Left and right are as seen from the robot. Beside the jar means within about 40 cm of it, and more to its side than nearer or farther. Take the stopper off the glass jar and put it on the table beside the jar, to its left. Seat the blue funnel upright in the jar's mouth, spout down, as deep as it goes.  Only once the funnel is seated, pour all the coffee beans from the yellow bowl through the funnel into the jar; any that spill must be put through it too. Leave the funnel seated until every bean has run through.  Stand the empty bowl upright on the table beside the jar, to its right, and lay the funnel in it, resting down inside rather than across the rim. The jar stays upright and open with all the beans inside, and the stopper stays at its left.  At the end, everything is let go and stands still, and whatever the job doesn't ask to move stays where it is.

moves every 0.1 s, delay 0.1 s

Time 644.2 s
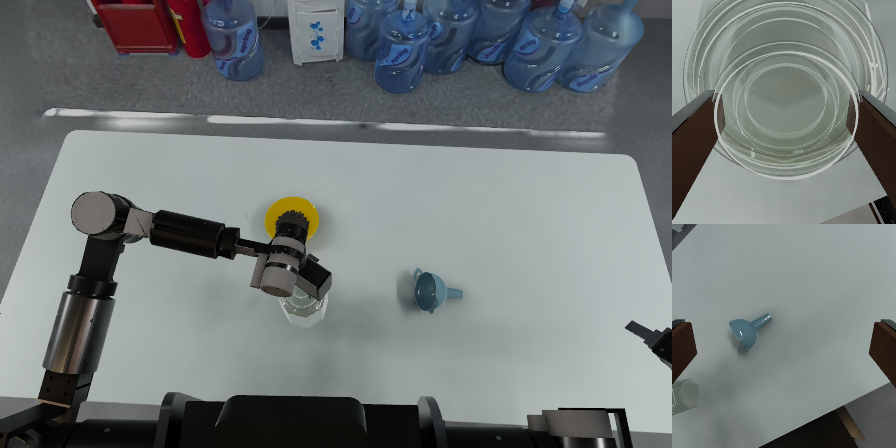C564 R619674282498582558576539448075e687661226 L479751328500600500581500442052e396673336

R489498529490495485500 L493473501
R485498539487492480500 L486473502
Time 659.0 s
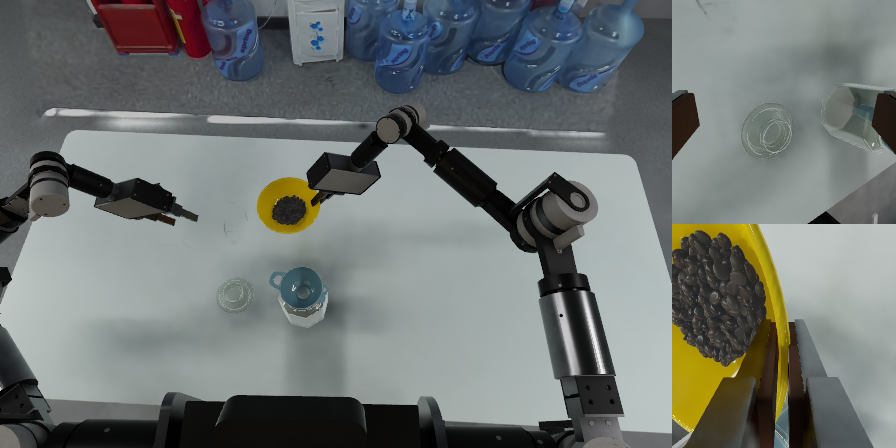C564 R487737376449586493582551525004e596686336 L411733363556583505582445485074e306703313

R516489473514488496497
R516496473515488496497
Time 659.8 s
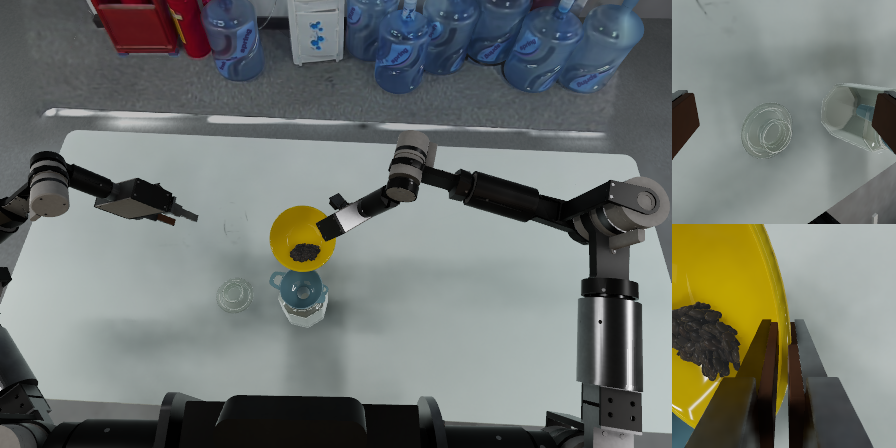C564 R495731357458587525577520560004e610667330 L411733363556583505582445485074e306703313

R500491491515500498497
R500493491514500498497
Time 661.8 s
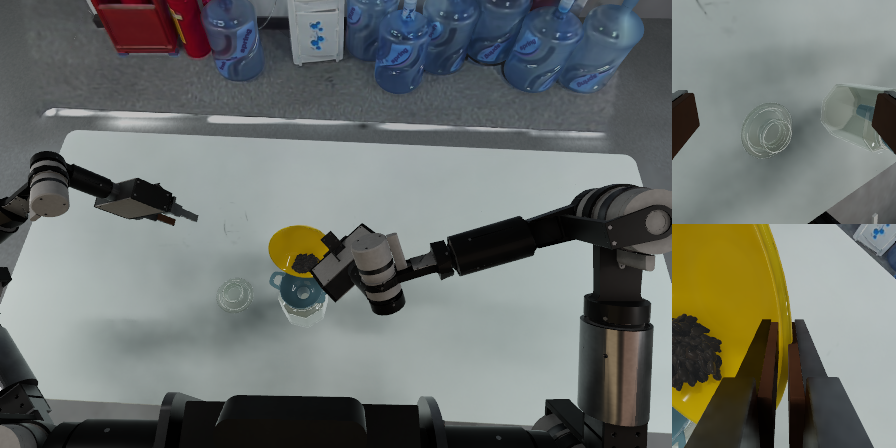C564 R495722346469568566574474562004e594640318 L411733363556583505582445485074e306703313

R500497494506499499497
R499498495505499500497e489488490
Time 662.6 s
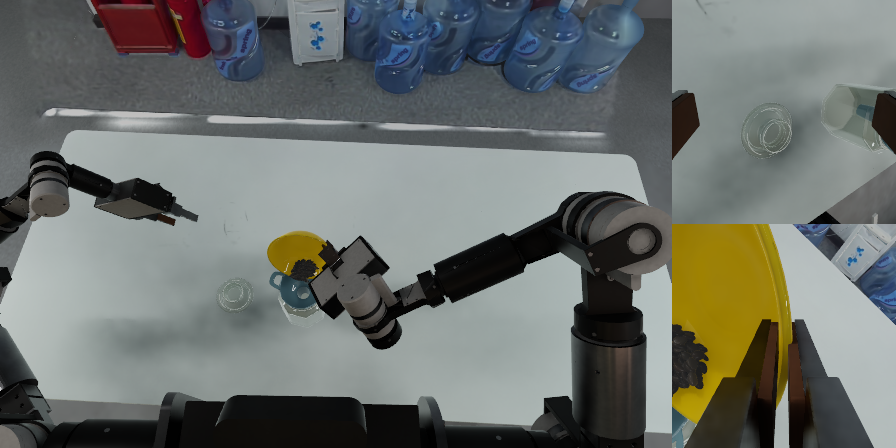C564 R495720342470559575573464558004e585633312 L411733363556583505582445485074e306703313

R499499497504500500497
R499499497504501500497
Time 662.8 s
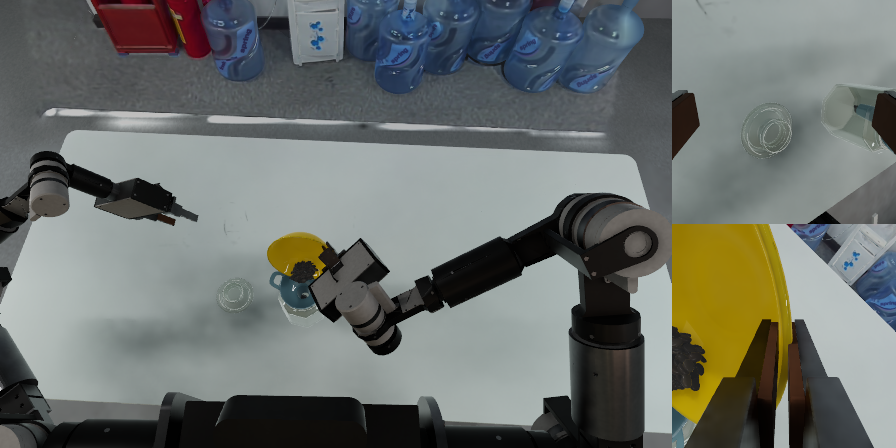C564 R494720341470557576573462557004e583633312 L411733363556583505582445485074e306703313

R500499496503500500497
R500499496503500499497
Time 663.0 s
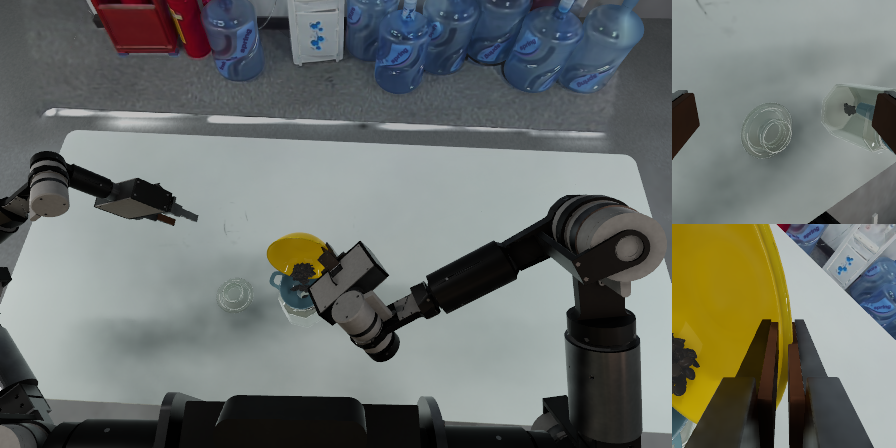C564 R494720340470555578573461556004e581632311 L411733363556583505582445485074e306703313

R500499497503500499497
R499499497503500500497
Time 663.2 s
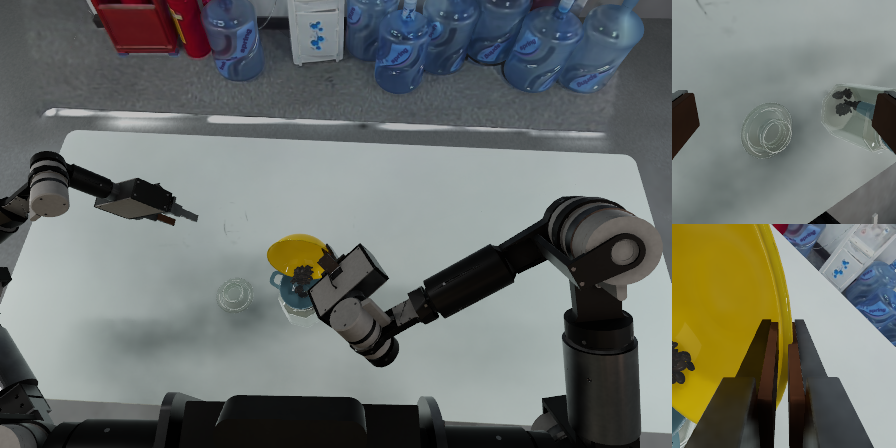C564 R494719339471553580573458555004e578632310 L411733363556583505582445485074e306703313

R499499497503500500497
R499500497503500500497
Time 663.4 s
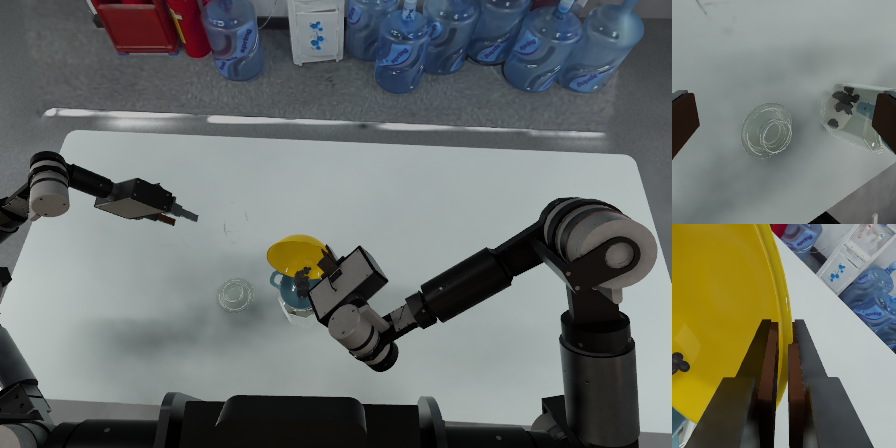C564 R494719339471551581573457554004e577631309 L411733363556583505582445485074e306703313

R500499497503500500497
R500499496504500499497
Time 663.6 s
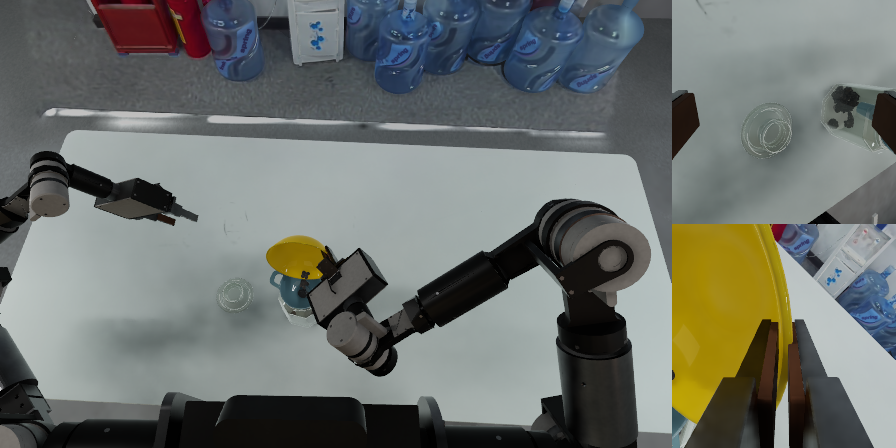C564 R494719338471549582573456553004e575631308 L411733363556583505582445485074e306703313

R500499497504500500497
R499500496503500500497
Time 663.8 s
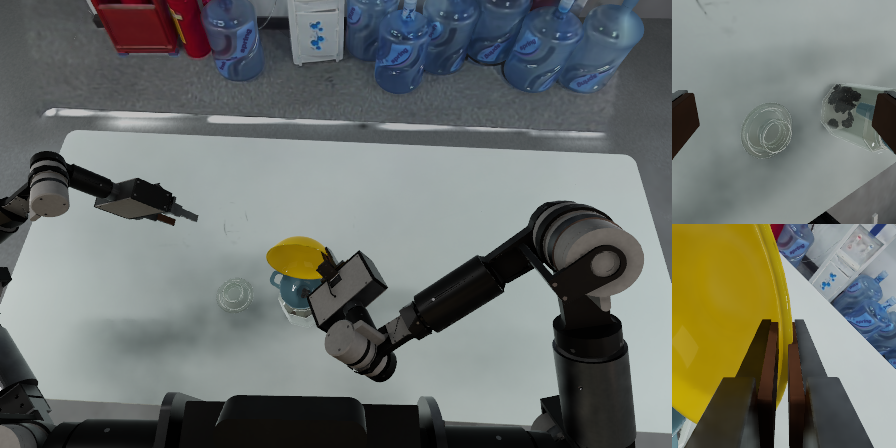C564 R494719338471547583573454551004e573630307 L411733363556583505582445485074e306703313

R500500497503500499497
R499499497
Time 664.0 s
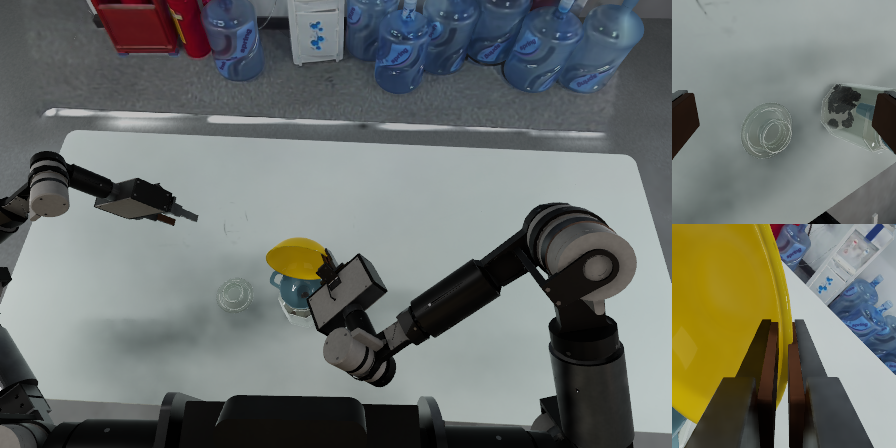C564 R494719337471545585572452550004e571630306 L411733363556583505582445485074e306703313

hold
hold
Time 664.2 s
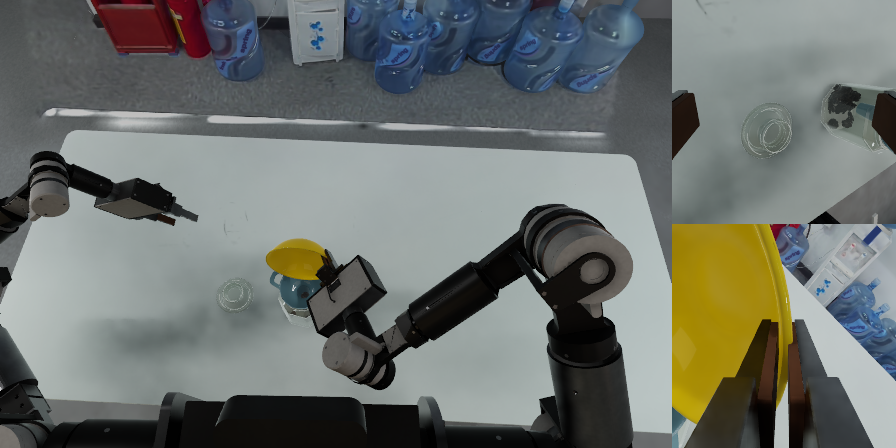C564 R494719336471544585572452550004e570630306 L411733363556583505582445485074e306703313

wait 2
R505503505497502502497
R511505510492504504497
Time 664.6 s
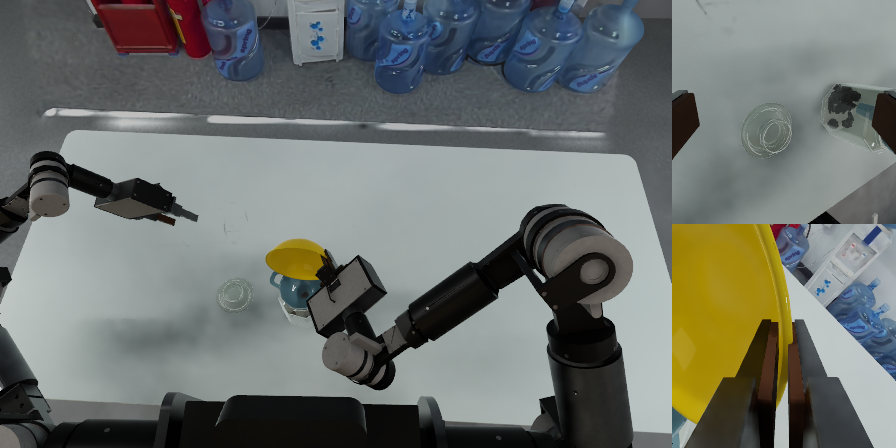C564 R494719337472546584573453550004e572631307 L411733363556583505582445485074e306703313

R518508516485506507497
R523510521481508509497
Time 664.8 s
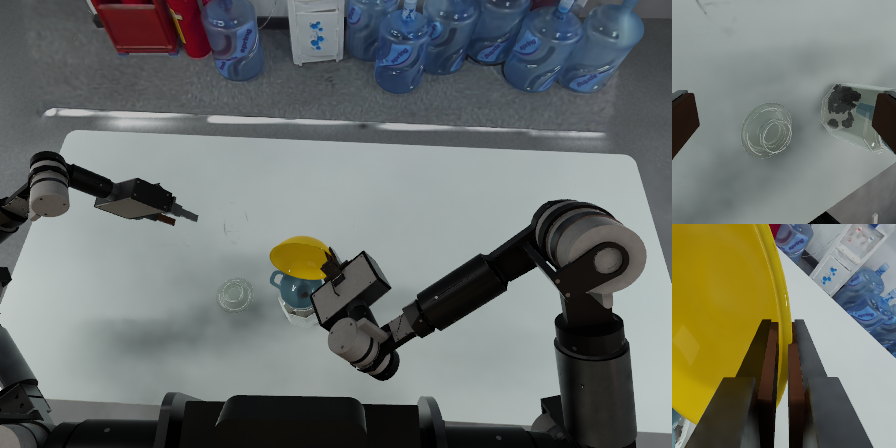C564 R498721340472554580578463551003e581633311 L411733363556583505582445485074e306703313

R528511525478510511497
R530513526477511511497
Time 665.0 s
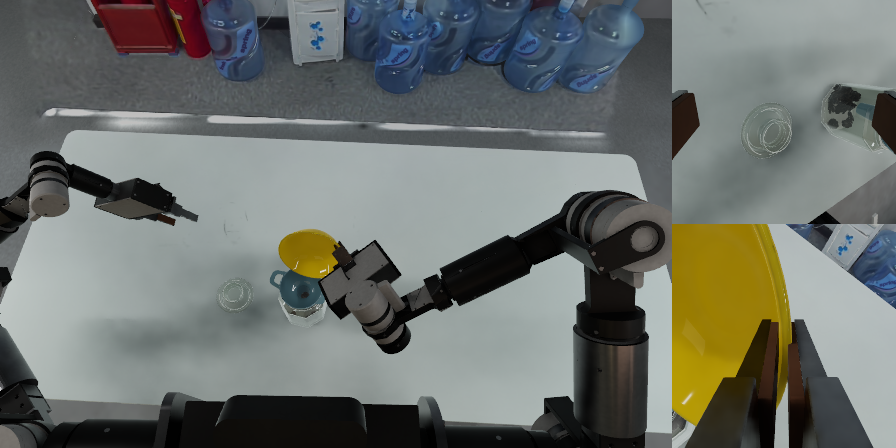C564 R504724345473564572584479551003e595637315 L411733363556583505582445485074e306703313

R533518520476511511497e564525513
R535522513476511512497
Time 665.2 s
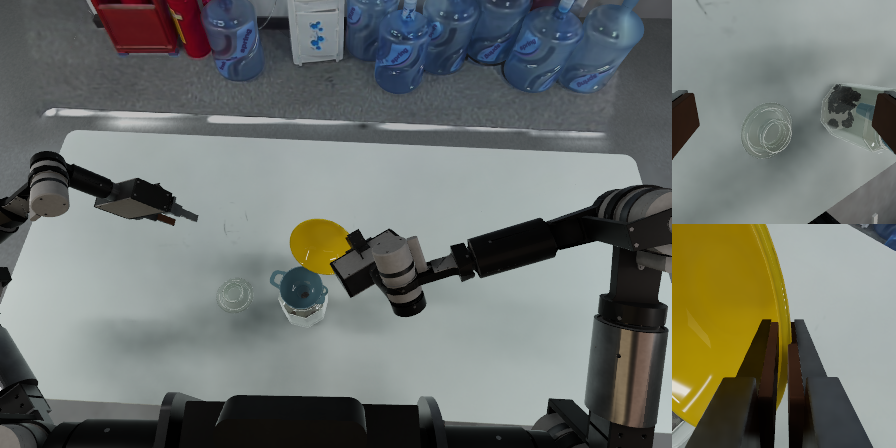C564 R509726348473572564588491547003e606641318 L411733363556583505582445485074e306703313

R540529505477511511497
R542535497476510511497
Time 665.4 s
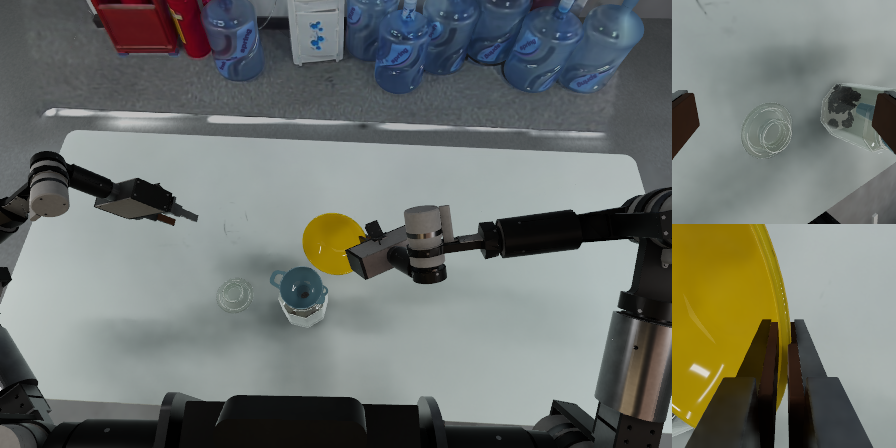C564 R519734350469581549592512538003e623650319 L411733363556583505582445485074e306703313

R544539490477510510497
R544541485478510510497
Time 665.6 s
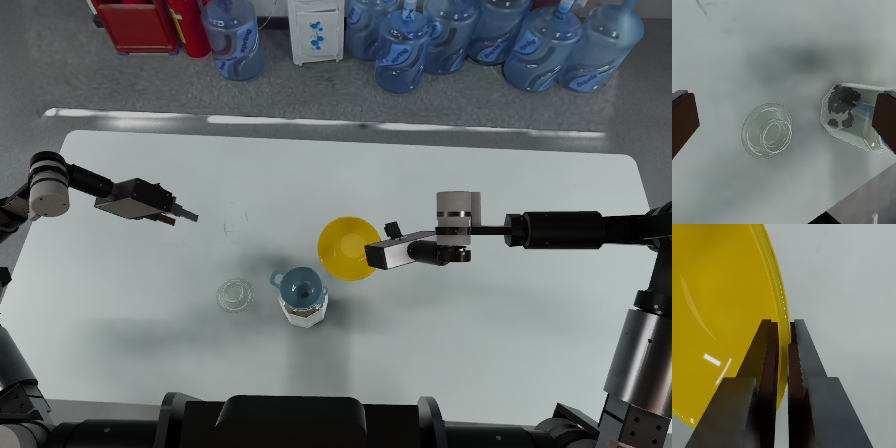C564 R526740348466585539593523530003e633657319 L411733363556583505582445485074e306703313

R543541484479509510497
R543542483479509509497e553537477
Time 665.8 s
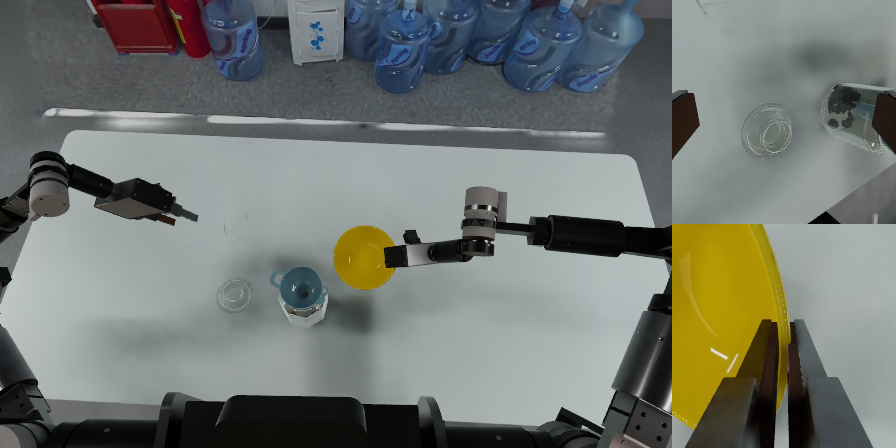C564 R535749344461588527592535519003e646667316 L411733363556583505582445485074e306703313

R543542482479510509497e550536473
R543541483479510509497
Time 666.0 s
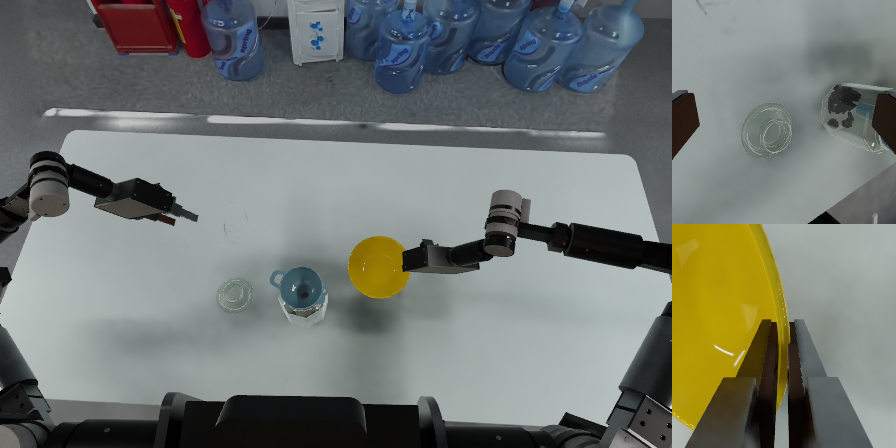C564 R544758340456588516590544506003e658675311 L411733363556583505582445485074e306703313

R529542486486506506497
R515543489493503503497
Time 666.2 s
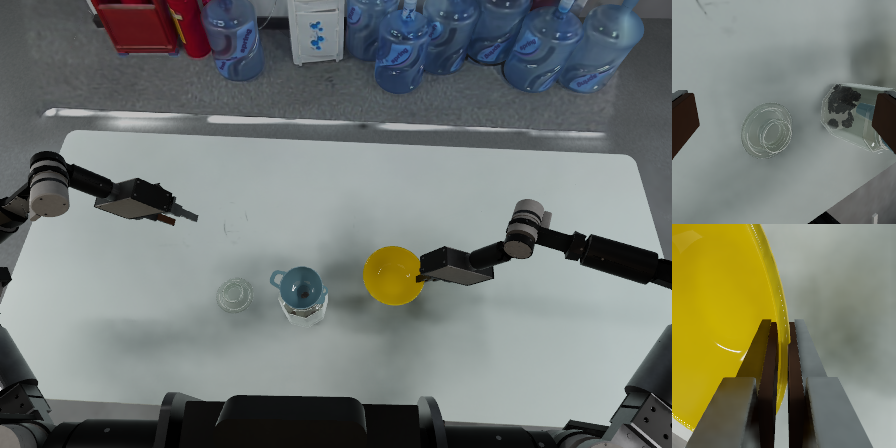C564 R552767337451587507587549494003e666684305 L411733363556583505582445485074e306703313

R507533492496501502497
R503523495
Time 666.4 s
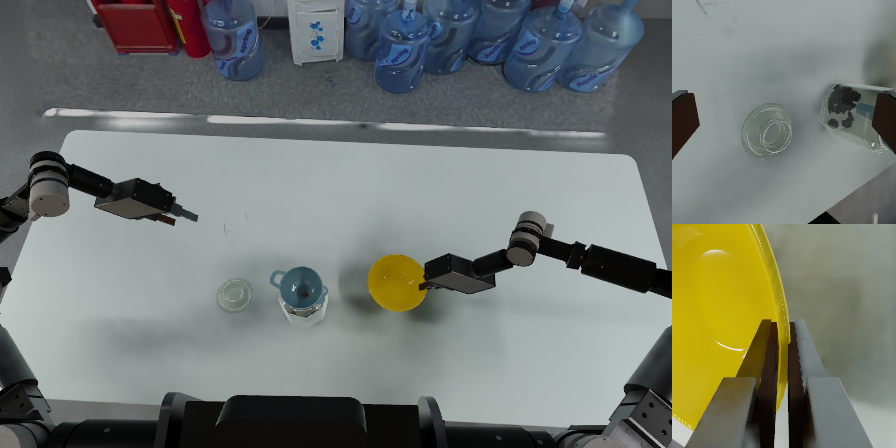C564 R555777334449586504585551490003e669690303 L411733363556583505582445485074e306703313

R501516498e497502503
R500512499e496499504
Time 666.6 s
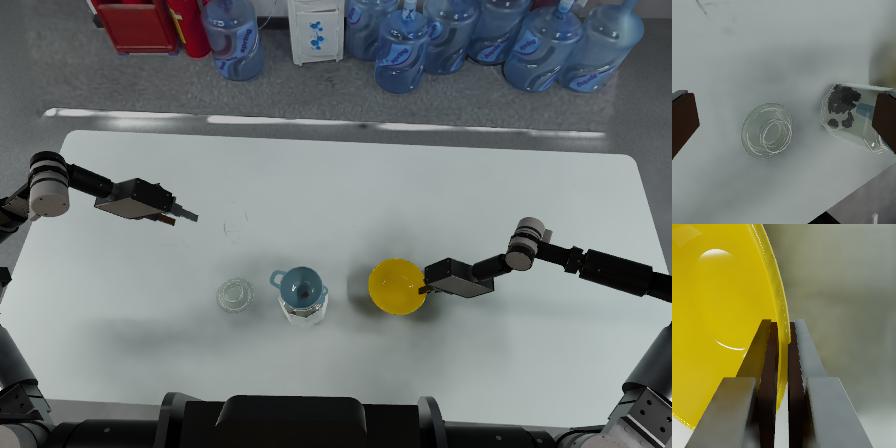C564 R555780334449586503585551490003e669691303 L411733363556583505582445485074e306703313

R500506500
hold
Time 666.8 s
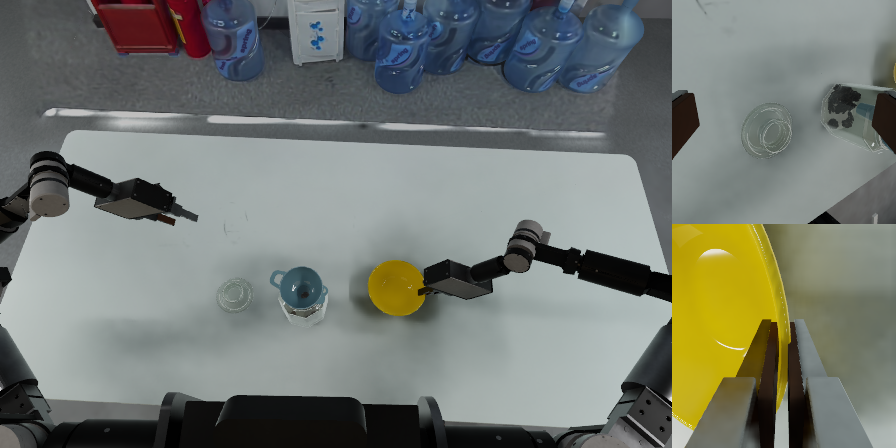C564 R555782334449586503585551490003e669691304 L411733363556583505582445485074e306703313

R500501500500500499525
R500501499500500499525
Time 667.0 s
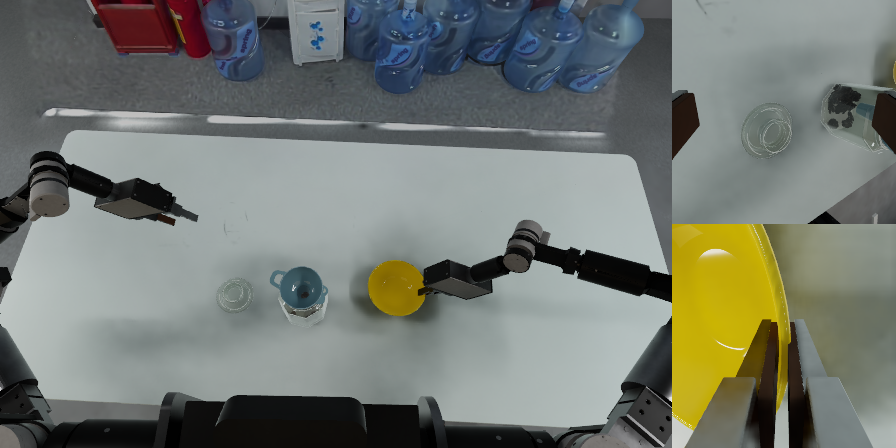C564 R555782334449586503586551490018e668691304 L411733363556583505582445485074e306703313

R500500500500500500509
hold
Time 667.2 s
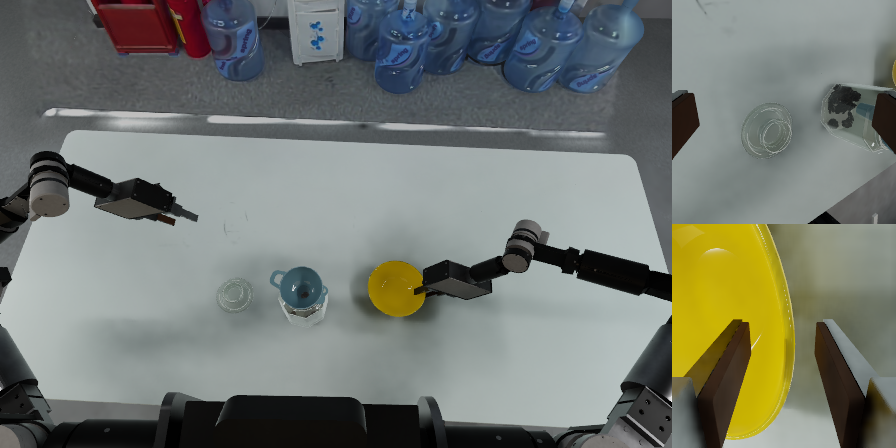C564 R555782334449586503586551490027e668691304 L411733363556583505582445485074e306703313

hold
hold
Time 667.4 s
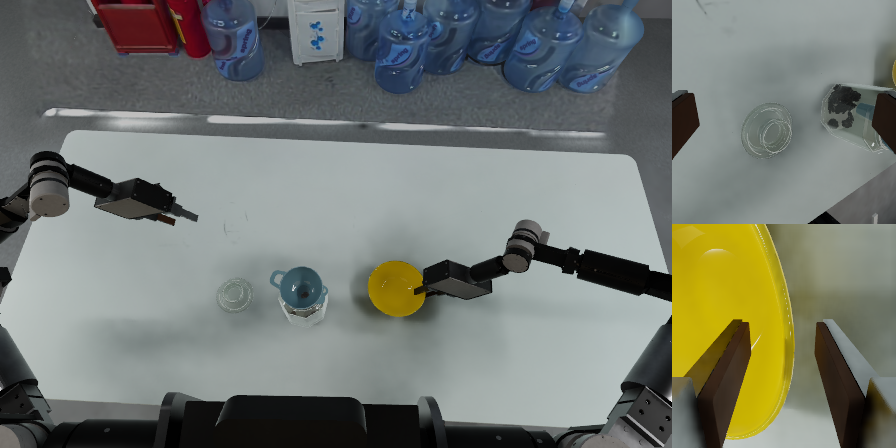C564 R555782334449586503586551490027e669690304 L411733363556583505582445485074e306703313

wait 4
R505490499
R509480499
R502467501497504500500
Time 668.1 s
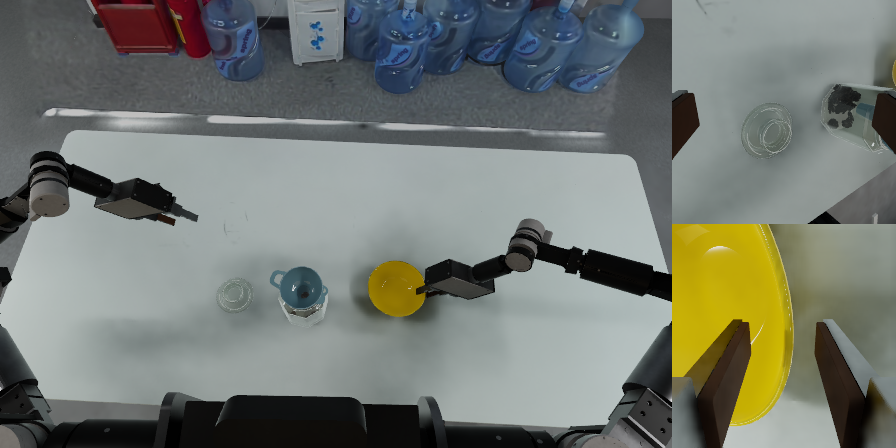C564 R556779333449586503586551490027e669689303 L411733363556583505582445485074e306703313

R494457502494508499500
R475458504489514498500
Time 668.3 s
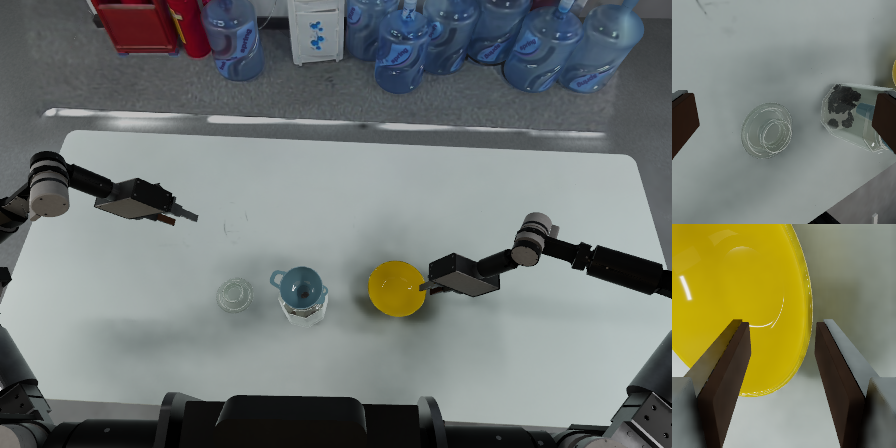C564 R556771333450587502585550483027e669685303 L411733363556583505582445485074e306703313

R458460506485520497500
R453463505484520497500e453467531
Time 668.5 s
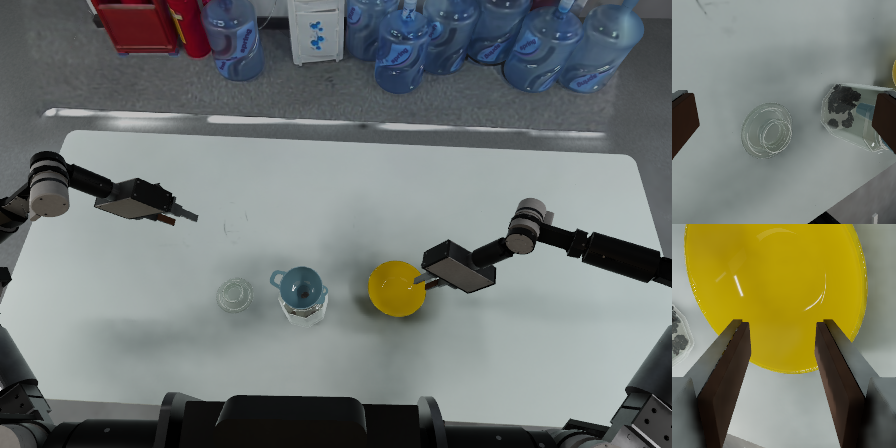C564 R549762334452588499582545466027e663679307 L411733363556583505582445485074e306703313

R451465505484519497500
R449470505484519497505
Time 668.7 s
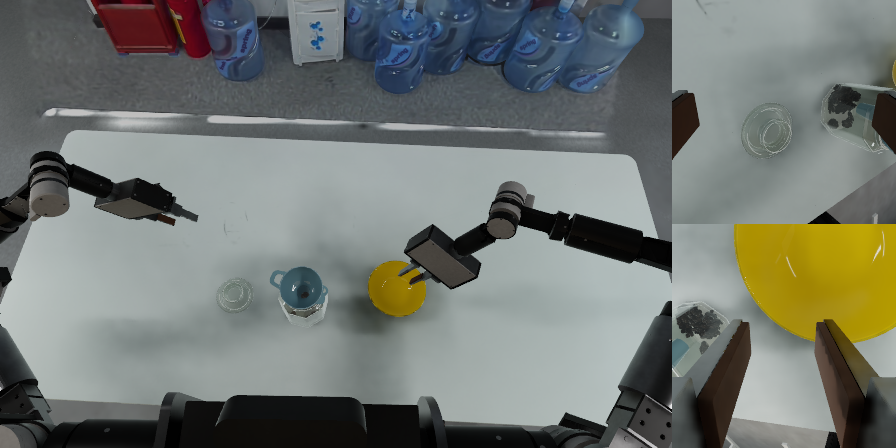C564 R539754336453588495576538447027e653672314 L411733363556583505582445485074e306703313

R446474505485519497505
R444481505485519497511
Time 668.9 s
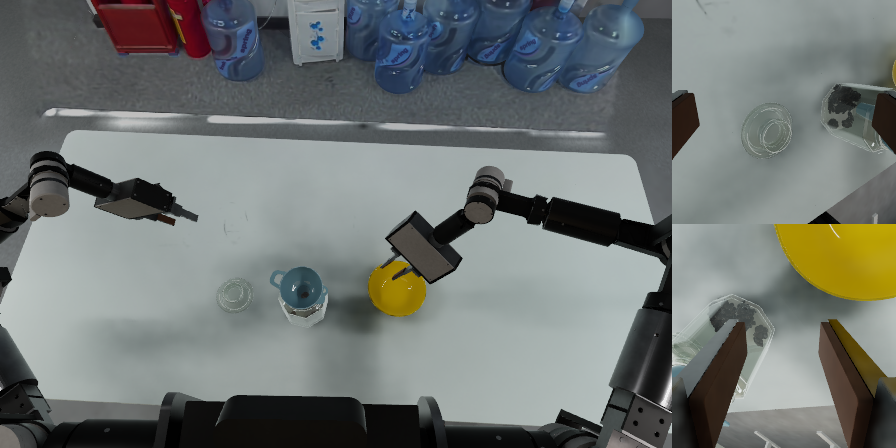C564 R525746338454588491565526428032e638667321 L411733363556583505582445485074e306703313

R442485506485518497510
R441489505485518497512
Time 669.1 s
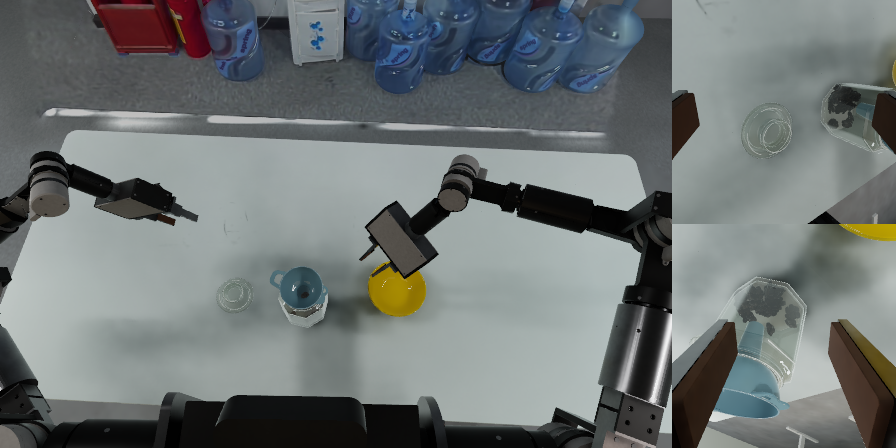C564 R515744339454588488556518419040e629665324 L411733363556583505582445485074e306703313

R441491505486517498510
R449493504488514498509
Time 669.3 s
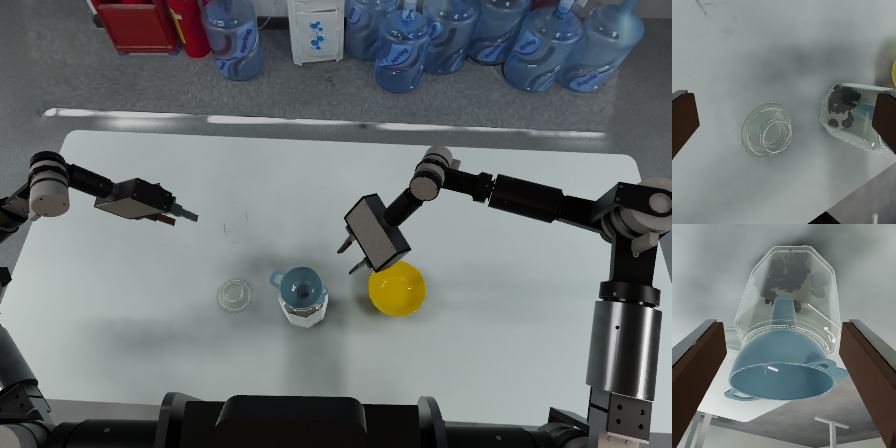C564 R502741341454587484544507410050e616664328 L411733363556583505582445485074e306703313

R456495503490513498507
R470497502493509499500
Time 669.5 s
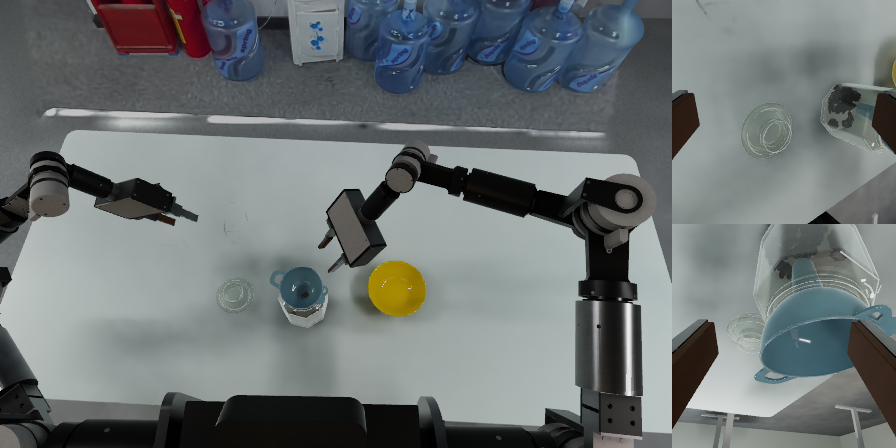C564 R489739342453586481531496405057e605664330 L411733363556583505582445485074e306703313

R482498501495505499500
R491499500498502499500
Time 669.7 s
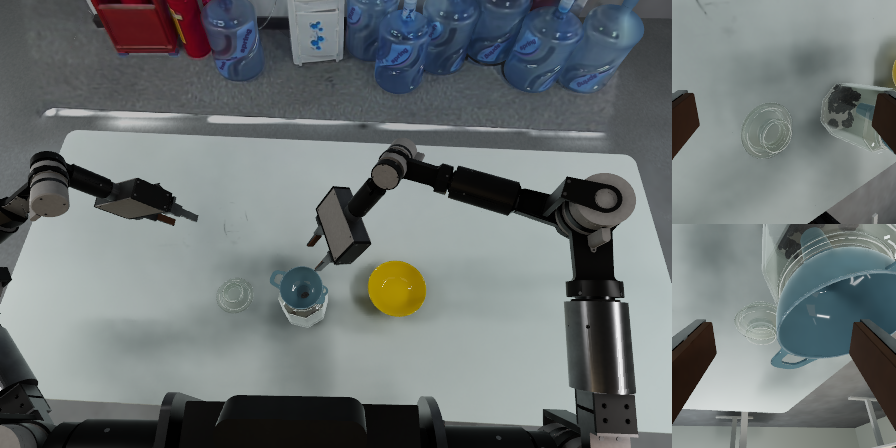C564 R486739342453586480528493404058e601665331 L411733363556583505582445485074e306703313

R498500499
hold
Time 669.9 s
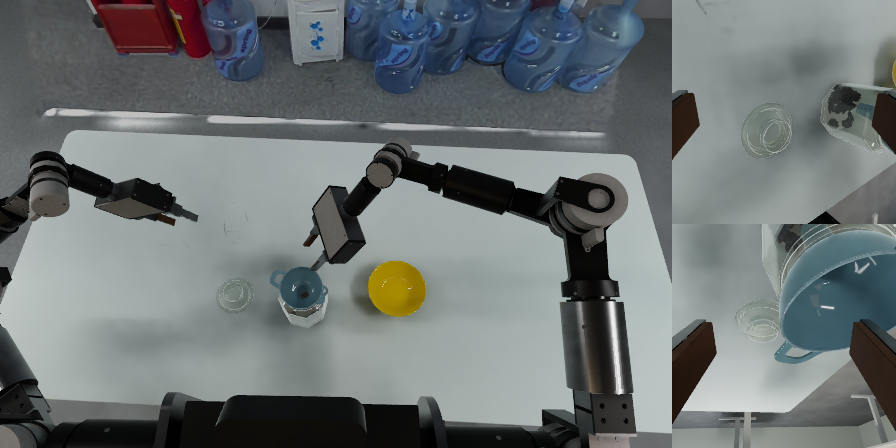C564 R484739342453586480527492404058e599665331 L411733363556583505582445485074e306703313

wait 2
R494506499501501500494
R489513497502501500494
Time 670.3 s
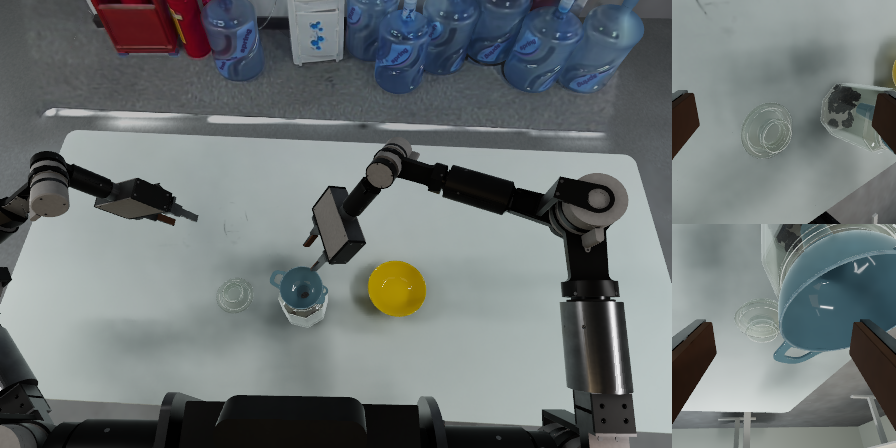C564 R484739342453586480527493404056e598665331 L411733363556583505582445485074e306703313

R487518495503500500485
R485520494503501500486
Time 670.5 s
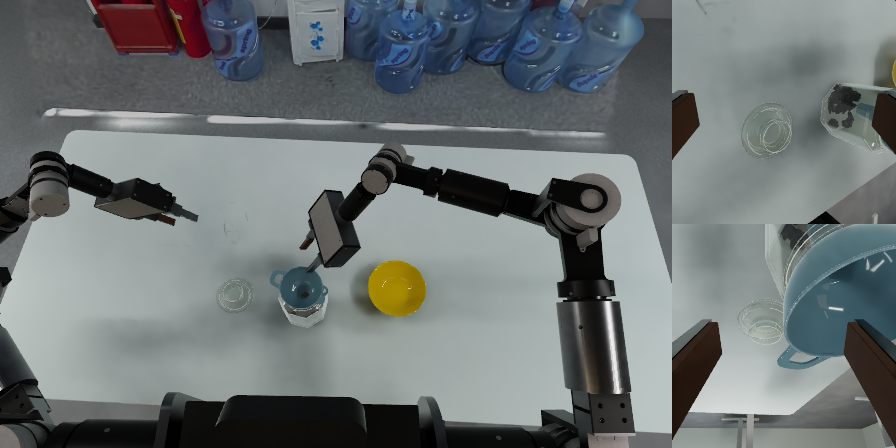C564 R481743342452586482526495404048e596665331 L411733363556583505582445485074e306703313

R487519494502501499486
R490518495501500499489
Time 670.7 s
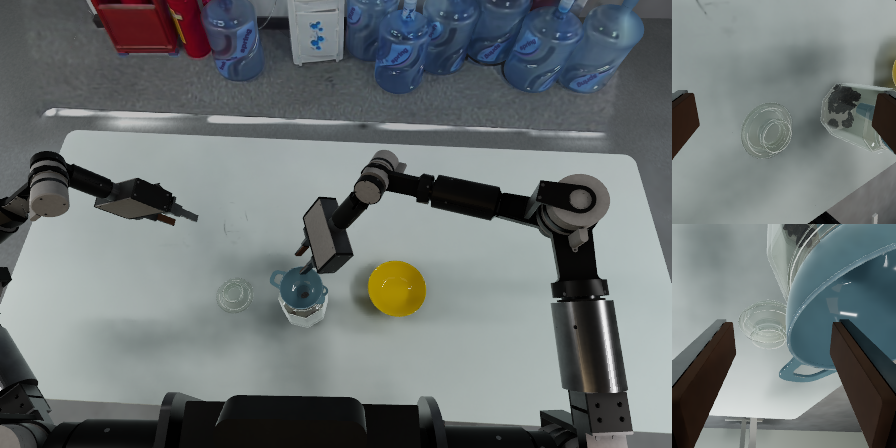C564 R478747341452587485525497403037e593666331 L411733363556583505582445485074e306703313

R492515497500500500490
R494512498500500500493
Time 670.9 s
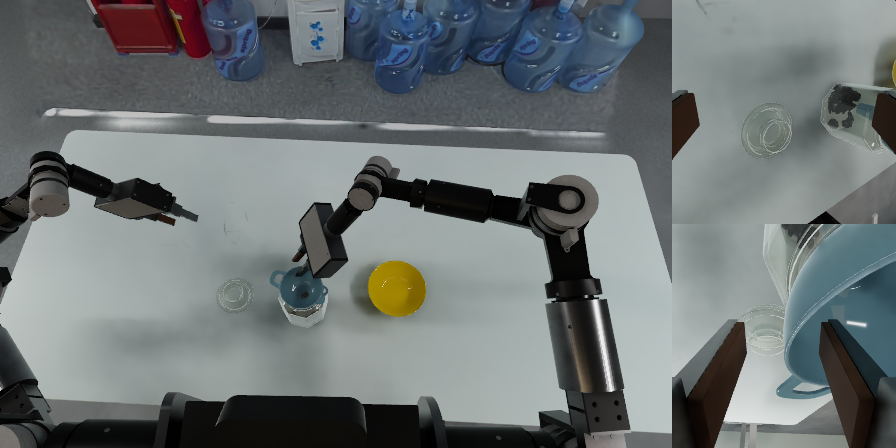C564 R475751340453587485525497403027e591668332 L411733363556583505582445485074e306703313

R497506498500500500473
R499501499500500500475
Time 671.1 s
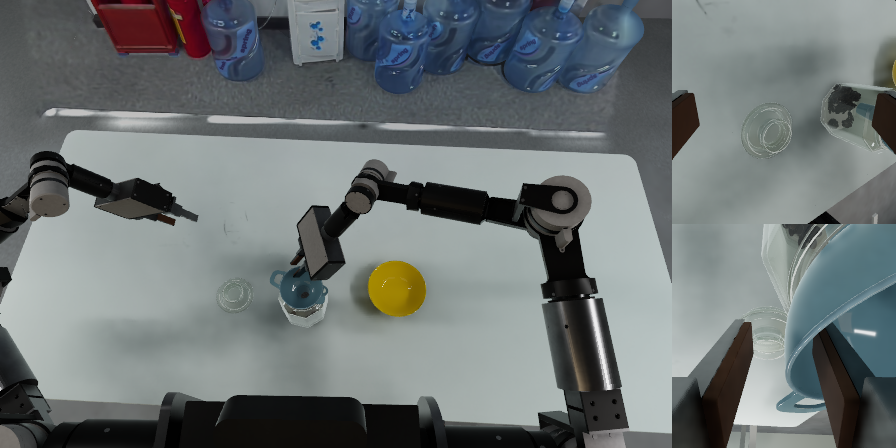C564 R475753340453587485525498403015e590669332 L411733363556583505582445485074e306703313

hold
hold
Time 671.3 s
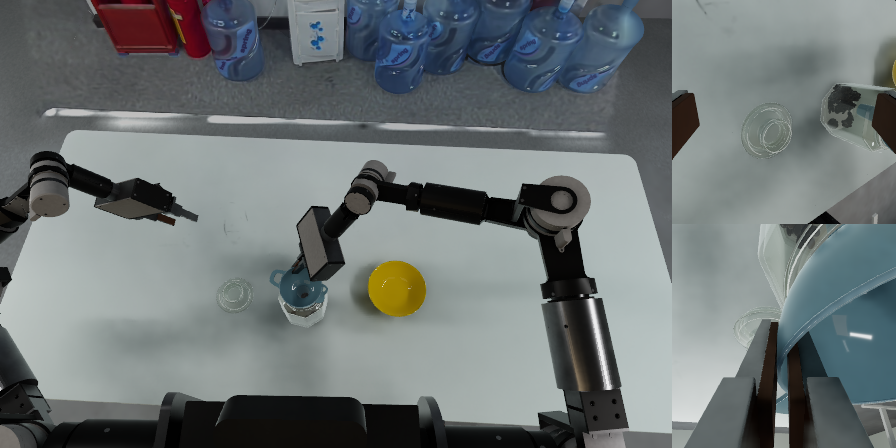C564 R475753339453587485525497403004e590669332 L411733363556583505582445485074e306703313

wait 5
R500489499495499501497
R500477499491499502497
R499467500493495502497
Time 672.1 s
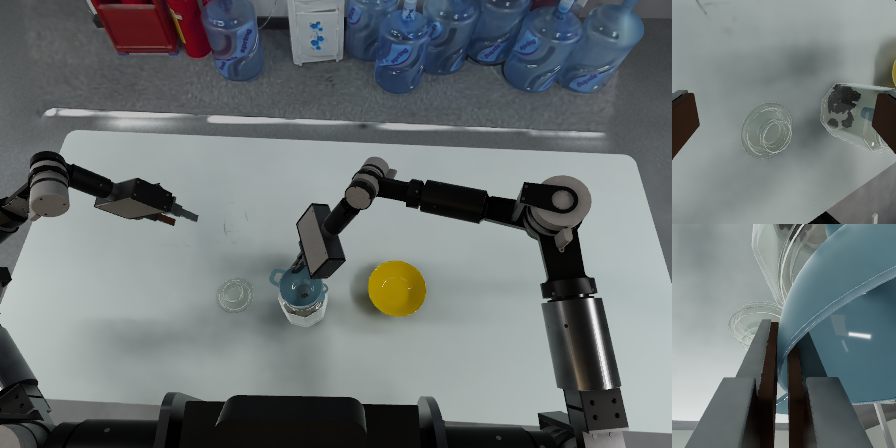C564 R475749339452586480526493404003e590670332 L411733363556583505582445485074e306703313

R499459500496490502497
R504457499500482503497
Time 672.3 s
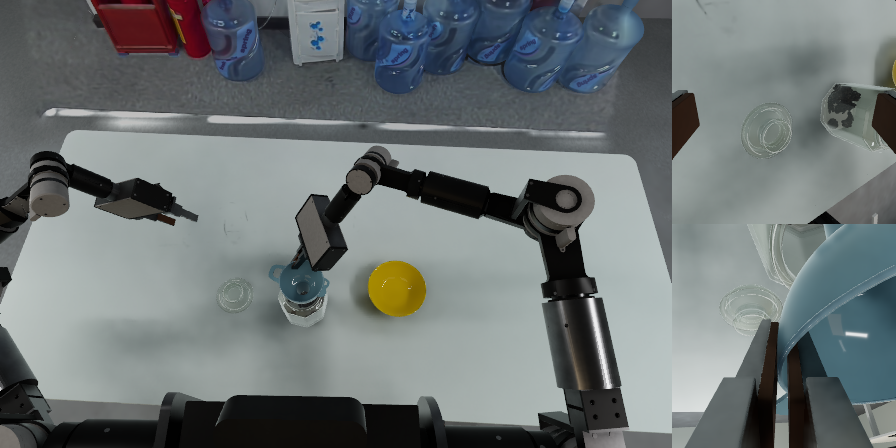C564 R475739339453584472534488407003e589670332 L411733363556583505582445485074e306703313

R511457498504475505497
R521476497507474508497
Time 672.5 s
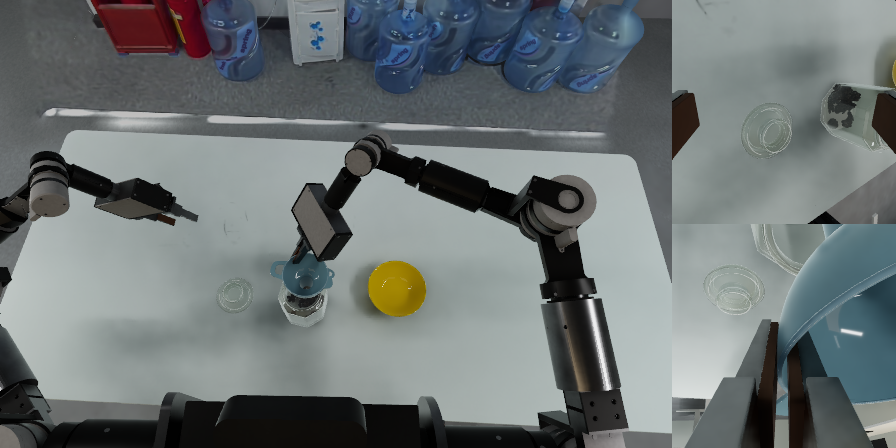C564 R477732338456583467548491413004e588669332 L411733363556583505582445485074e306703313

R530496496509474511497
R534502496509475512497
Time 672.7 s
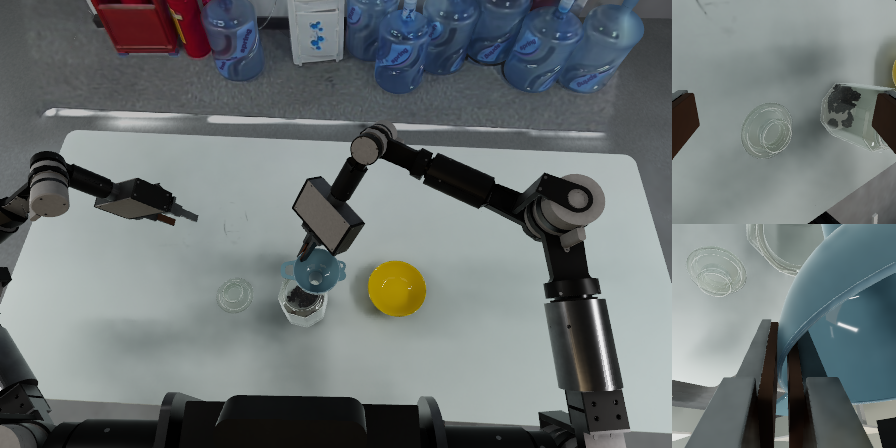C564 R482728337457582463565500424003e591669332 L411733363556583505582445485074e306703313

R534502496509475512497
R535502496510475512497
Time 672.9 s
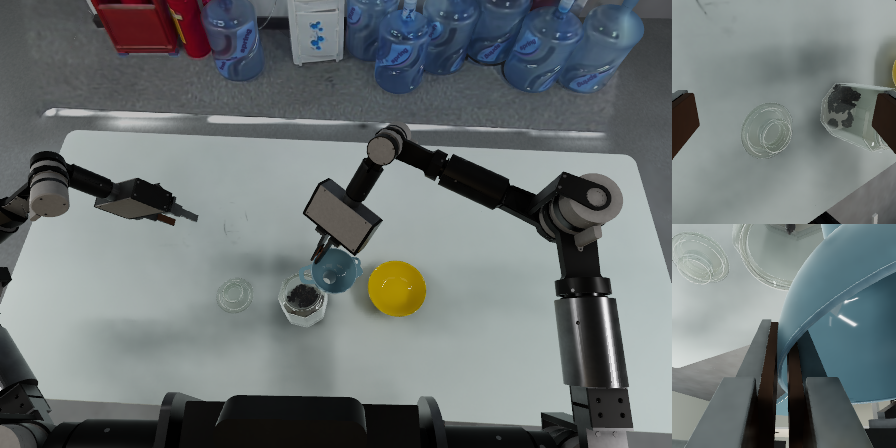C564 R490729336457581460579512440003e599672333 L411733363556583505582445485074e306703313

R535503496510476512497
R537507495511477513497
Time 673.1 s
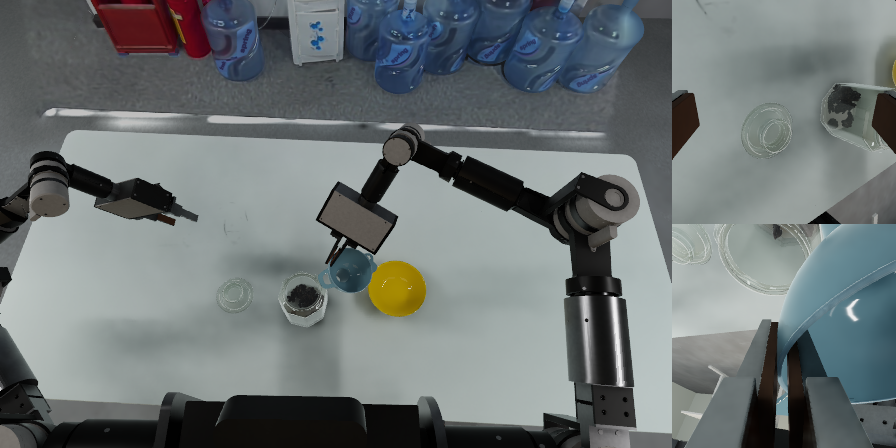C564 R500730335458581458589527463003e608675333 L411733363556583505582445485074e306703313

R538510495513479516497
R539515496515483518497
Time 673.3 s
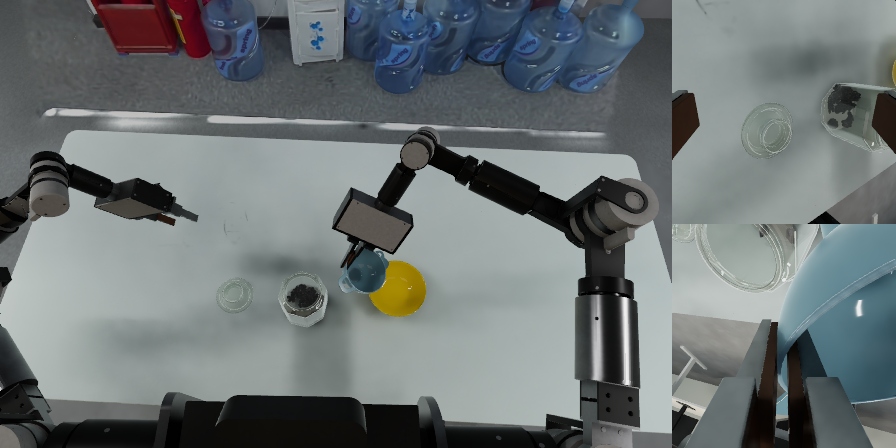C564 R508732333455580459589541482003e619679331 L411733363556583505582445485074e306703313

R540519496516485519497
R541521495516488520497
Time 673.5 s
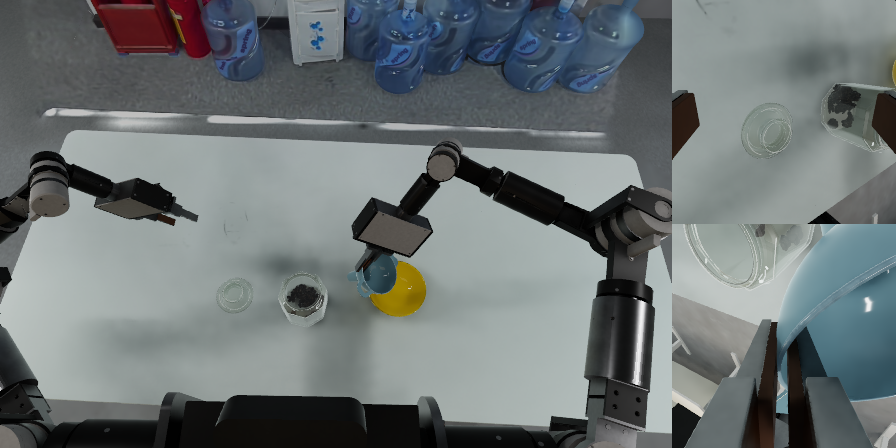C564 R514735332450578463585552495003e629684329 L411733363556583505582445485074e306703313

R540524495516491522497
R537525496515492524497
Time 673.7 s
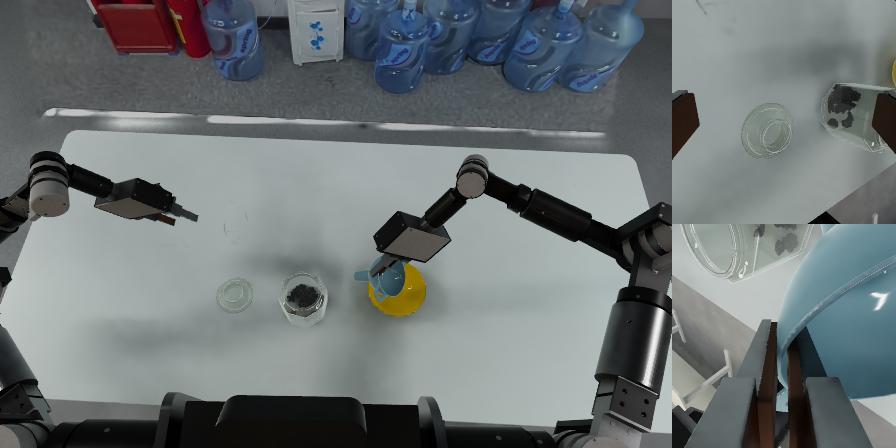C564 R523740331440574468575565510003e644692323 L411733363556583505582445485074e306703313

R533525496514493525497
R528525496512496525497
